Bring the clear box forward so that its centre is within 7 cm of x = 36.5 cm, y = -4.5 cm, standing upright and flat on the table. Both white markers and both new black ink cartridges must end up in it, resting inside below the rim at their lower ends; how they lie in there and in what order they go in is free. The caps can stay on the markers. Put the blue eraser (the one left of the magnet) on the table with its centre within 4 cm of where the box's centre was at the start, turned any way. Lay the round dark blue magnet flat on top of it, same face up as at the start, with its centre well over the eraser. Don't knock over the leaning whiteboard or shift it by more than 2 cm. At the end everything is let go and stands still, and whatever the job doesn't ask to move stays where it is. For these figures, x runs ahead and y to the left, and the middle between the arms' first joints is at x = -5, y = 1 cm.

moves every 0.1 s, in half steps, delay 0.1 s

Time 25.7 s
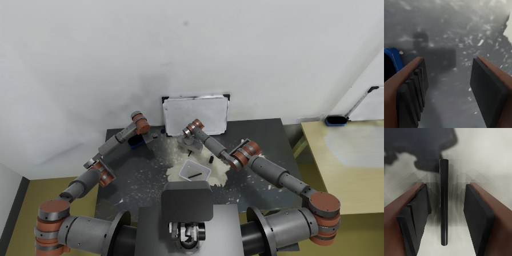C556 R500816417509598519590500457028e548723354 L440785411509600504548499412035e383743359

R500504500
R500502500
R499504498
R500506500
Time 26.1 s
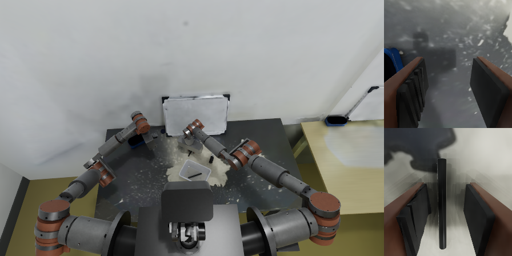C556 R500817417509598518590500457028e548722354 L440785411509600504548499412035e383743359

hold
hold
hold
hold
